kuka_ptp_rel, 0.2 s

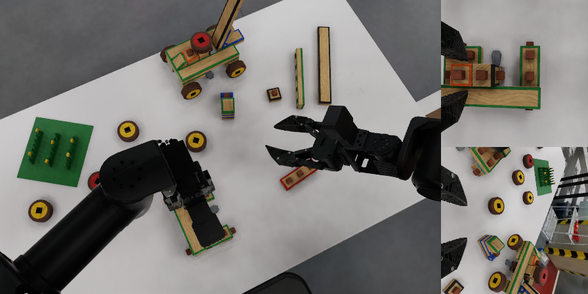R joints -20 -82 51 -117 -64 6 2, 450 -244 124, 63 52 -57, 64 -77 0, 47. L joints -73 16 -91 -81 -24 -23 -79, 415 -29 76, 0 -1 -100, 0 100 -1, 44. Camera 221 -8 1004, 28 -13 -95, -43 -90 0

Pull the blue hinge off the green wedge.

R: GRIP(47.2)
L: PTP_REL {A1 -1.04, A2 0.71, A3 0.97, A4 -2.12, A5 1.57, A6 0.70, A7 -1.97}
L: GRIP(45.3)
